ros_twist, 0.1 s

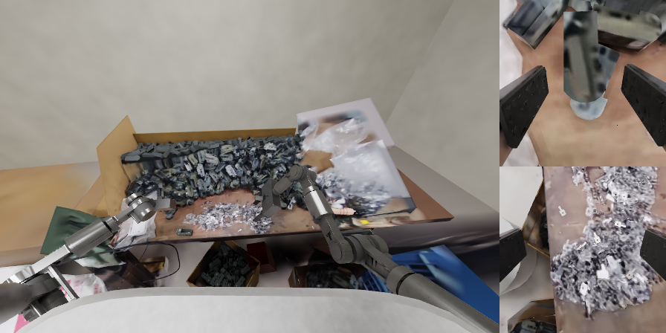R 586 -31 126, 2 49 -87, 100 -2 1, 94. L 641 471 64, 50 6 -86, 13 -99 0, 58. Base. Camera 58 1 858, 77 0 -64, 1 -100 1

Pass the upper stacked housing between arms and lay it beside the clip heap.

right_twist: {linear: {x: 0.000, y: 0.000, z: 0.000}, angular: {x: 0.00, y: 0.00, z: 0.00}}
right_gripper: {position: 0.094}
left_twist: {linear: {x: 0.026, y: 0.001, z: -0.041}, angular: {x: -0.01, y: 0.00, z: 0.02}}
left_gripper: {position: 0.058}
cmd_vel: {linear: {x: 0.000, y: 0.000}, angular: {z: 0.00}}
